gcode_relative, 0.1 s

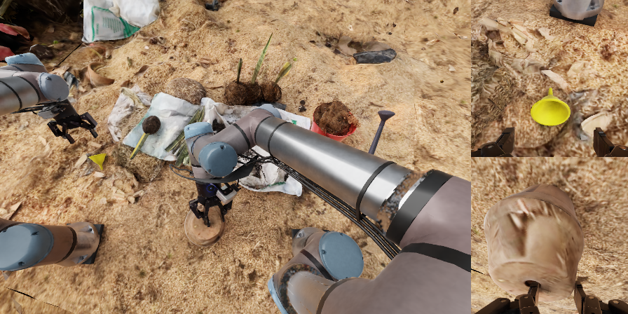R 85 -88 137, -70 -12 -70, 31 -94 -15, 45. L 395 485 96, -48 -15 -87, -31 95 0, 88. Camera 46 -163 788, 38 2 -93, 2 -100 -1

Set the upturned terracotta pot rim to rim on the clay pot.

T1 G91 G1 X0.0 Y0.0 Z0.0 A0.0 B0.0 C0.0 S36.8
T2 G91 G1 X0.0 Y0.0 Z0.0 A0.0 B0.0 C0.0 S87.5
